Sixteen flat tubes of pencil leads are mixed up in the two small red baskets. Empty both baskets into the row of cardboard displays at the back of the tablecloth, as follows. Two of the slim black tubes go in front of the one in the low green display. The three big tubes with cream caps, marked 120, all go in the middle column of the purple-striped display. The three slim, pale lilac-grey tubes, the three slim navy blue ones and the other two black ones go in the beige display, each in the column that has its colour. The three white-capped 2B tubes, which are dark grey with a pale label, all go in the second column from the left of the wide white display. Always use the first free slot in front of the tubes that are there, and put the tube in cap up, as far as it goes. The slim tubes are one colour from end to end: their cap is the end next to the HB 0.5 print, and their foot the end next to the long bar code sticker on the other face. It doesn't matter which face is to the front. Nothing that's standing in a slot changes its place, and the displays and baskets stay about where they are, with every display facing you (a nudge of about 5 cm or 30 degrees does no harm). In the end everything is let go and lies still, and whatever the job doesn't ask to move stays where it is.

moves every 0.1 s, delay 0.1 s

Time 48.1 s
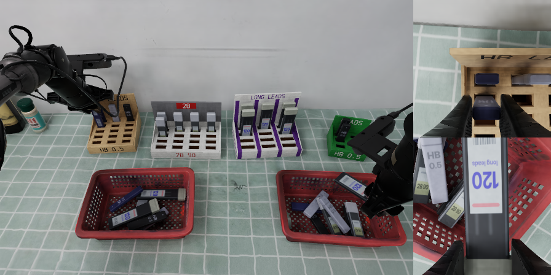C547 R575611312518598511581479554031 L424617386496589545600502505017

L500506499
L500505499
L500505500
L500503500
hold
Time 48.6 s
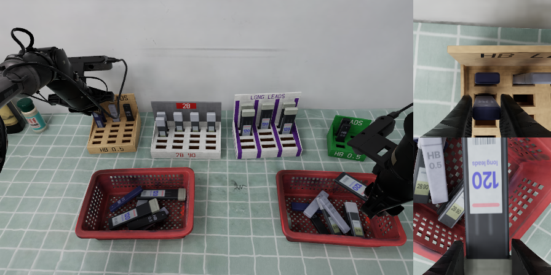C547 R575611312518598511581479554031 L424619386497590544600502504017

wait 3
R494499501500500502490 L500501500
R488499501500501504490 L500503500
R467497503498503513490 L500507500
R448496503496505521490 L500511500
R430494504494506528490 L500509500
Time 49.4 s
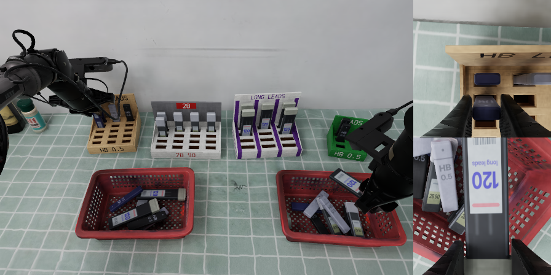C547 R569610313511599511584485552031 L424620386497590544600502504017

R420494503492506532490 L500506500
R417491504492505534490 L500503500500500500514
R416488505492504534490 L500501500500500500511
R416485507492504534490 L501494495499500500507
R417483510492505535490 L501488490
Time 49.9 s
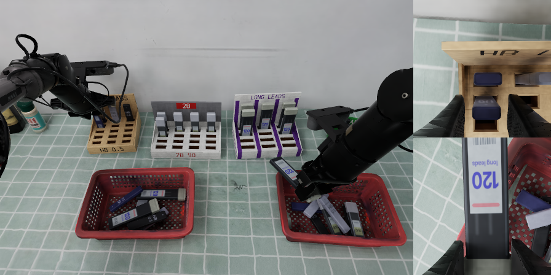C547 R537605315467594503585529544031 L424622386497590544600502504027

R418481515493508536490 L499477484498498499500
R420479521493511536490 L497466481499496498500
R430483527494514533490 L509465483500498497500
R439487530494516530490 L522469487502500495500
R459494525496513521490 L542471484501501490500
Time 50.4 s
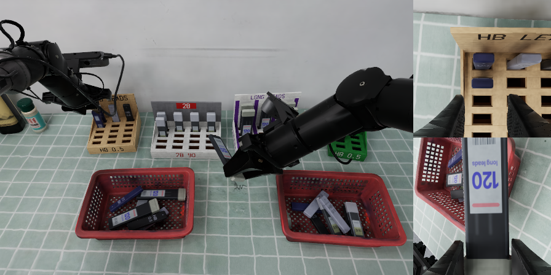C547 R507597320430571500568567529031 L425614382497590543600501505027

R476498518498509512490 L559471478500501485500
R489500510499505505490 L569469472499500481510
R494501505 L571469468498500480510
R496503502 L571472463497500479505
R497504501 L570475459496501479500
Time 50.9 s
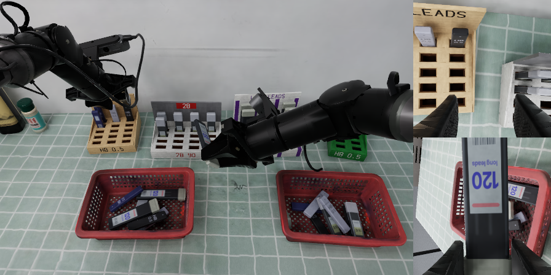C547 R497595327418557508557580518031 L451601373517588545598479503036

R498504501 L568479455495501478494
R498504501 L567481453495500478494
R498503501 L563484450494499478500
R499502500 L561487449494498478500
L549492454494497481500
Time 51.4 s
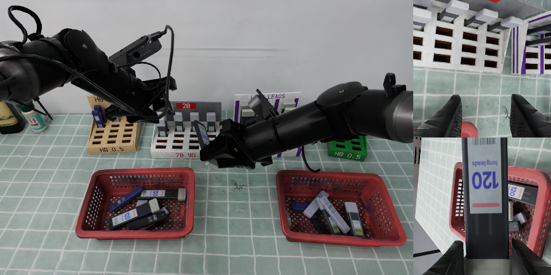C547 R496596327418557508558580517031 L479594354543582538588452505031

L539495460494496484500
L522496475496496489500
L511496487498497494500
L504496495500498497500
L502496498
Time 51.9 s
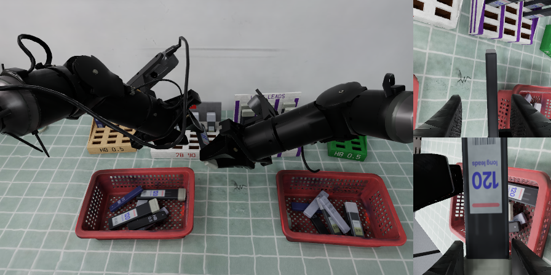C547 R496596328418557508558580517031 L492593342555576535578439511031

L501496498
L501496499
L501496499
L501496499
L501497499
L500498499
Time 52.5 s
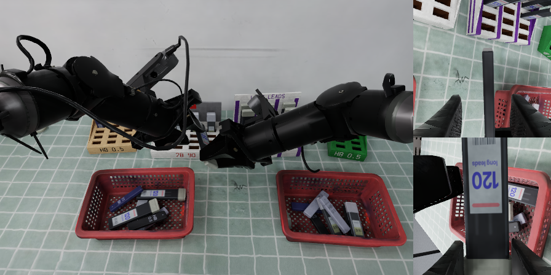C547 R496596328418557508558580517031 L492592341555575536578438511031

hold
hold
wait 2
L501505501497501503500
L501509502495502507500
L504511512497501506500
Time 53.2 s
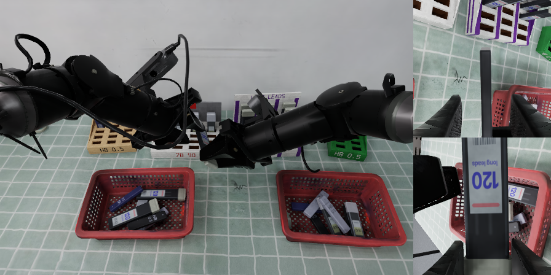C547 R496596328418557508558580517031 L492592341554576536578438512031

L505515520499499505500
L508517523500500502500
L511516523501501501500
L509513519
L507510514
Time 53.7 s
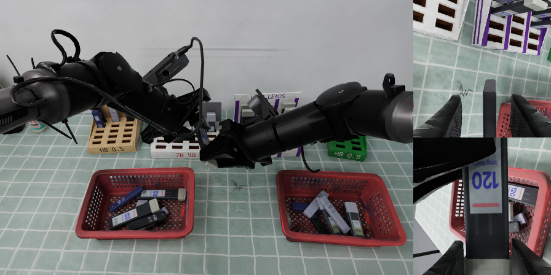C547 R496596328418557508558580517031 L494597348551579534580442514031

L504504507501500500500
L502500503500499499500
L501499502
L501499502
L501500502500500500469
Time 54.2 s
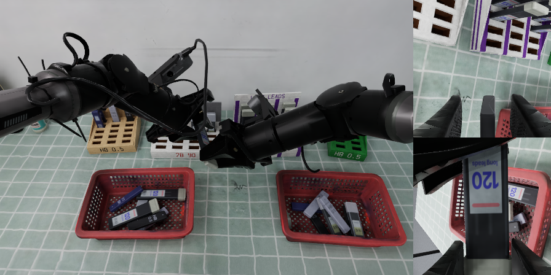C547 R496596328418557508558580517031 L496599350551579534580441514031

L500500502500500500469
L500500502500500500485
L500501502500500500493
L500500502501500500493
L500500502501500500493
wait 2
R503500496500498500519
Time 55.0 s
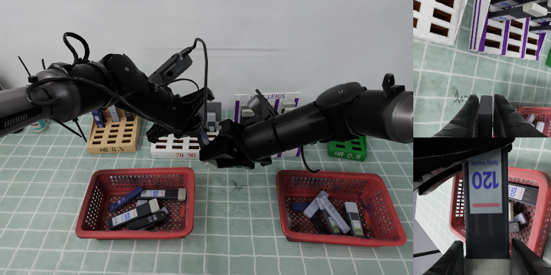C547 R496596328418557508558580517031 L496599350552578534579441516008

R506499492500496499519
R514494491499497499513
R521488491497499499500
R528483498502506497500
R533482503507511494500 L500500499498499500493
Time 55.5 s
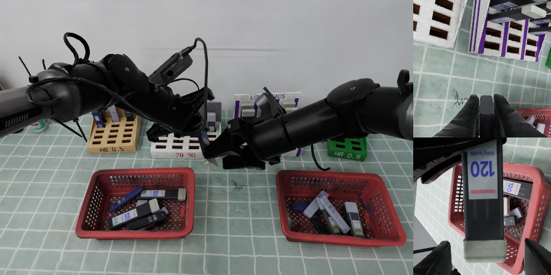C547 R500594327419558508558579518048 L496599351552578535579441515008

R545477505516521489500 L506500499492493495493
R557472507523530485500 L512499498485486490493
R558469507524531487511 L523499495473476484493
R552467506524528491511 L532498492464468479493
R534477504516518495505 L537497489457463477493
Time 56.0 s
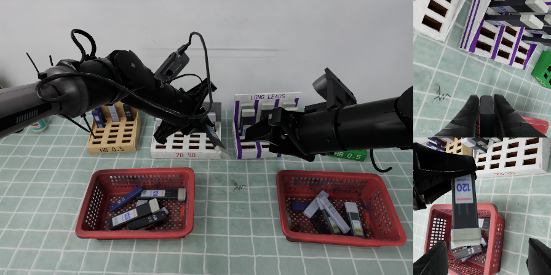C547 R519583328436562546574565515056 L500598352554577532567437539008

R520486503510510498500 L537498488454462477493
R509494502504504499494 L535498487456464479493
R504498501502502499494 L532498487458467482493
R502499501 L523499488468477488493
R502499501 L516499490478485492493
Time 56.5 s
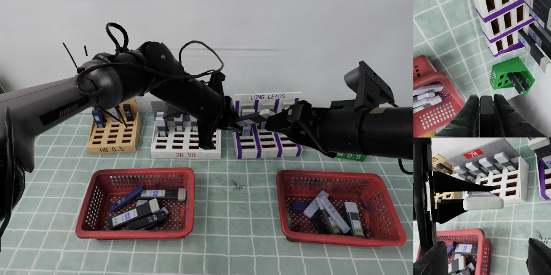C547 R525579329444558559577562514053 L514597350563575520515462591008

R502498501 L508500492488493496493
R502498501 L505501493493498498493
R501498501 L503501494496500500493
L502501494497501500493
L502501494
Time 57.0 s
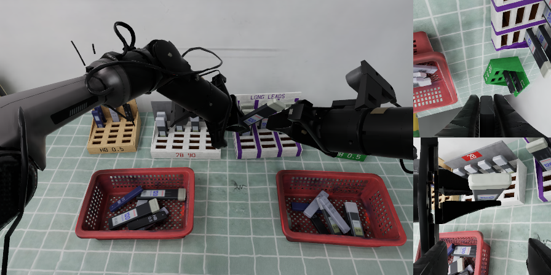C547 R526579329444557560578561514053 L516597349565574518504474596008

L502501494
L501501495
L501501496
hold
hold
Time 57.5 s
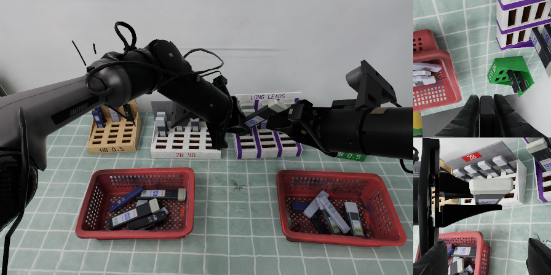C547 R525579329444557560578561514053 L517597348565574515505475597008

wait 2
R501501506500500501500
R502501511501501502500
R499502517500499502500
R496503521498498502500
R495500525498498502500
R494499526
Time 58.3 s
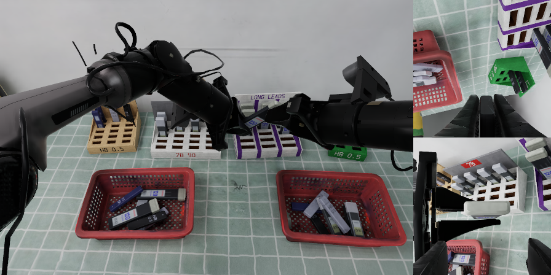C547 R526579334444556561577562514053 L517597348565574515505476597008

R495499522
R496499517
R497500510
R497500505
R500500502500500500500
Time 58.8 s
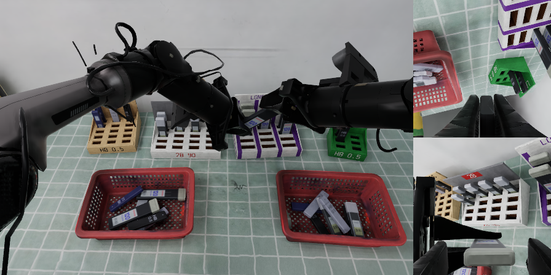C547 R524579342443556560577563514053 L517597348565574515505476597008

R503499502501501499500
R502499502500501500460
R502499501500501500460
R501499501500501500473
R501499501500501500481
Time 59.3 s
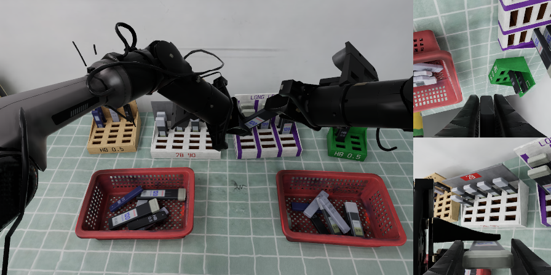C547 R525579342444556560577562513031 L517597348565574515505476597008

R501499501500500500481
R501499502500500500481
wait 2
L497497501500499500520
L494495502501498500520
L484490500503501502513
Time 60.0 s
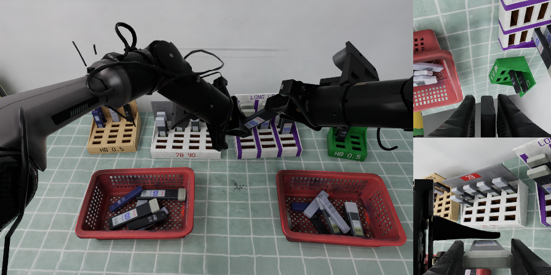C547 R525578342444556561577562513031 L517597348565574515505476597020

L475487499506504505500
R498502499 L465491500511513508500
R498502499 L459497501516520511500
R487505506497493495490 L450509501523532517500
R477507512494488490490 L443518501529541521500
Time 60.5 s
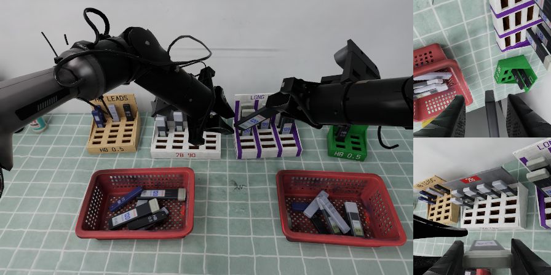C547 R525578342444556561577562513031 L509592347563576516516467593026

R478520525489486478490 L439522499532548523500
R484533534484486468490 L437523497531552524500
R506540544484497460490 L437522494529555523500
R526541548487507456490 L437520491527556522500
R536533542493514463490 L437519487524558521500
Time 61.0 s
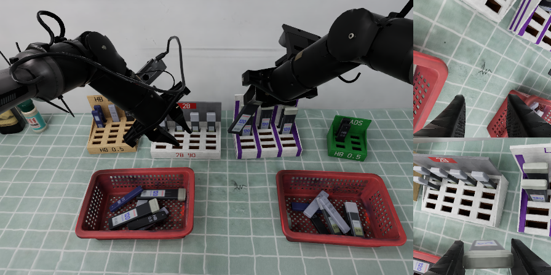C547 R519588357462582542593532520031 L483600346548587512579451537026

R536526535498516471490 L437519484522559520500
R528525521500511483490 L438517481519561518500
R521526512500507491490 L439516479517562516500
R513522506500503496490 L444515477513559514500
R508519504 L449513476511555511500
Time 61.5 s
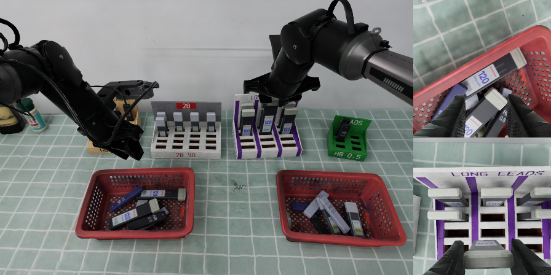C547 R532601369497591542600500506031 L459607338533594504584473452026

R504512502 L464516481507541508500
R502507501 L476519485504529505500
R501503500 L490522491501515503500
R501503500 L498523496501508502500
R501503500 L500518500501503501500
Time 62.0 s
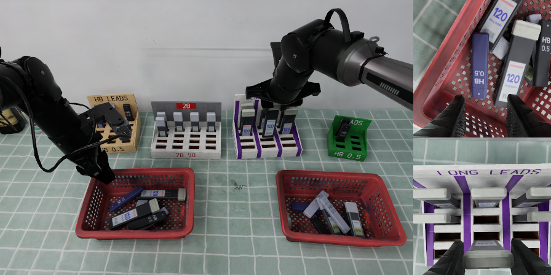C547 R533604370498591542600499505031 L448613330527596497554482418026

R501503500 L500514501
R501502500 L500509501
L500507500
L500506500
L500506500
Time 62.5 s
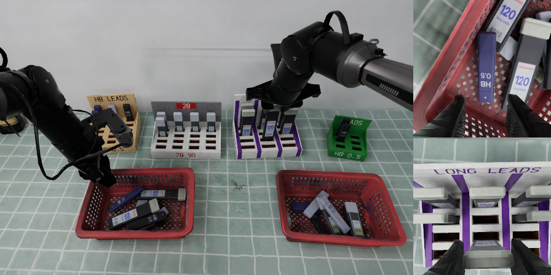C547 R533605370498591542600500505031 L448616331526597499553485417026

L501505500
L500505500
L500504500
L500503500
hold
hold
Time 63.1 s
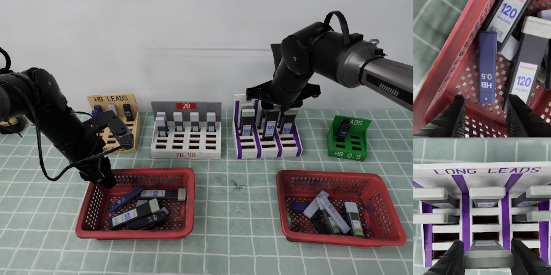C547 R533605370498591542600500505031 L448618331526597498553484416026

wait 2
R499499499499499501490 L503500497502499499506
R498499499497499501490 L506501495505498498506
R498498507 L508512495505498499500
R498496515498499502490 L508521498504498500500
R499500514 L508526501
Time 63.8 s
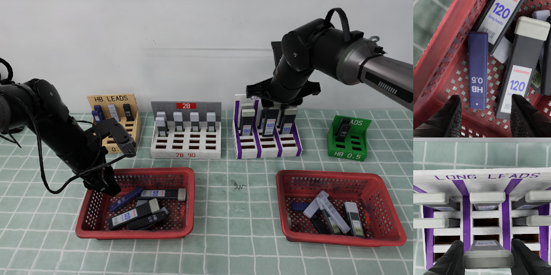C547 R533604372498591542600500505031 L450621328527596500554485417032

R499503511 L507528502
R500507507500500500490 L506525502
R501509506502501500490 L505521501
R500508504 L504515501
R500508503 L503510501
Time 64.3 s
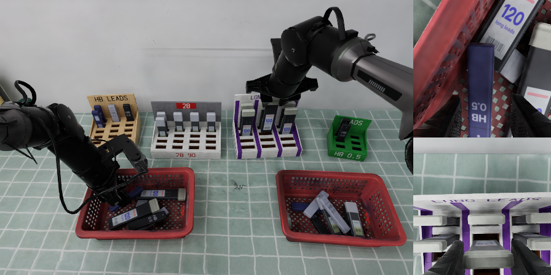C547 R533606376497590543600501505031 L452632329527596502555487417032

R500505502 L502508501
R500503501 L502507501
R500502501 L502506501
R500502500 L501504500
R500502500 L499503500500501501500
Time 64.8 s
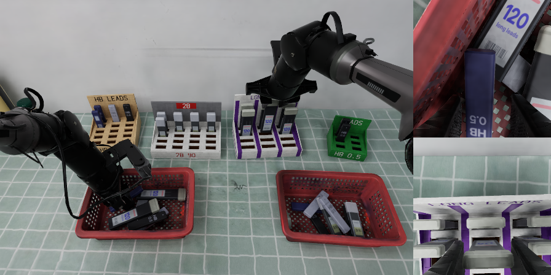C547 R533607377497590544600501504031 L453635329527596502554487417032

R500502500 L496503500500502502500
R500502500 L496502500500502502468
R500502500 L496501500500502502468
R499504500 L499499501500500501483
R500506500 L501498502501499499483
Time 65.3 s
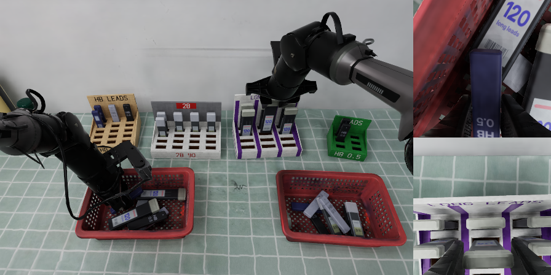C547 R533607377497590544600501504031 L453635328526596502554487417018

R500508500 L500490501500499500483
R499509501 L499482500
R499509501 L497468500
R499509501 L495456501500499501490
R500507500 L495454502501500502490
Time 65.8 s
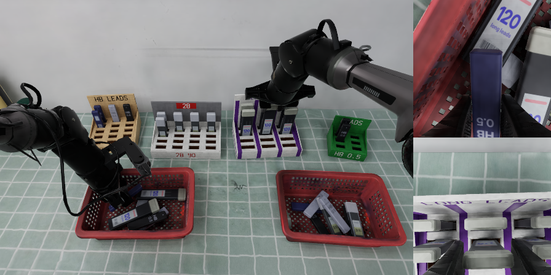C547 R533610377497590543600501504031 L454630328527596502554486417018

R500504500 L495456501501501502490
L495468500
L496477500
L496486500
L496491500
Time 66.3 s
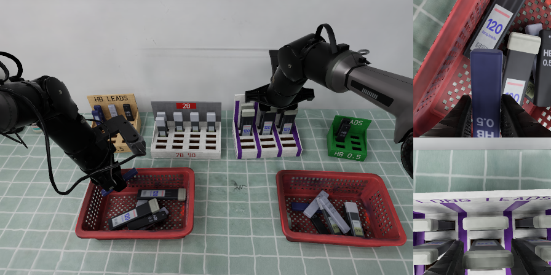C547 R533612377497590543600501504031 L453618329526597502553488416018

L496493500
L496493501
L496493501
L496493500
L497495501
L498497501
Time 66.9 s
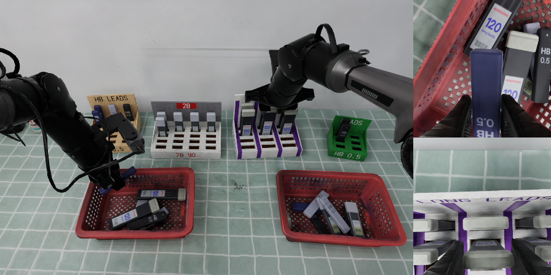C547 R533612377497590543600501504031 L453617329525597502553488416018

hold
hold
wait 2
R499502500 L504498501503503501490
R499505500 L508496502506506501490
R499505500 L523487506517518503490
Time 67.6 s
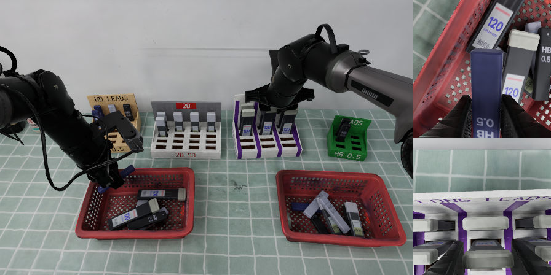C547 R533612377497590543600501504031 L452616329525597503553489416018

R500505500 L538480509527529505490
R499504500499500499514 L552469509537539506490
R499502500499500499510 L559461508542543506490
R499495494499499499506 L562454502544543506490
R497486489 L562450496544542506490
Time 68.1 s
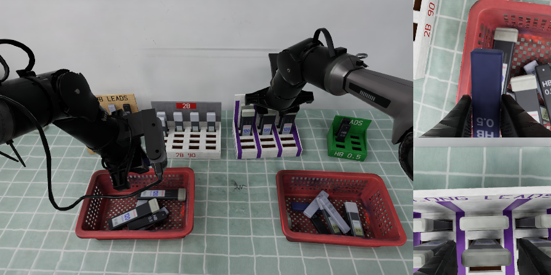C547 R534614377498590543600501504041 L470604332527591532511530405018

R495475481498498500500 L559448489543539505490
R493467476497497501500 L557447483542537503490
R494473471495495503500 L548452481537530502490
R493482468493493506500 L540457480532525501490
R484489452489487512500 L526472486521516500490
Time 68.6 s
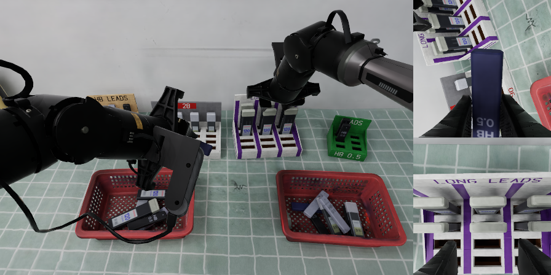C547 R533605371495591542600503507040 L492583327547567558466574442018

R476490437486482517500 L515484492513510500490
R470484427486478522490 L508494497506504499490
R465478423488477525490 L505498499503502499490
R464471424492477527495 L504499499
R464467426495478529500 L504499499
